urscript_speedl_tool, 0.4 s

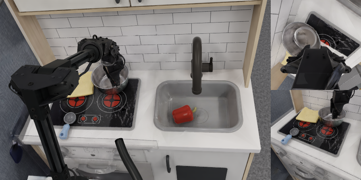R -160 646 586, -7 98 18, 39 19 -90, 29. Camera 794, -11 76 63, 99 15 0

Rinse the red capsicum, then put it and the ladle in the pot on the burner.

speedl(in_tool([-0.005, 0.022, 0.049, 0.00, 0.00, 0.00]), a=5)
rq_move(119)
